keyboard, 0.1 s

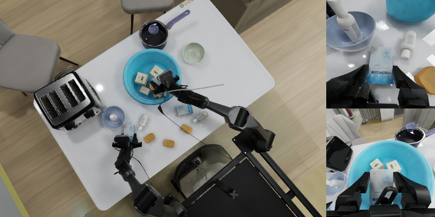R -29 1085 328, -57 64 51, 78 23 58, 55. L -198 1240 48, 0 72 69, 100 0 0, 52. Camera 1258, 0 99 16, 100 0 0

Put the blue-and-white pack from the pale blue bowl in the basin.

R> a10 f10 s3 e1 j1 x4 L> x1
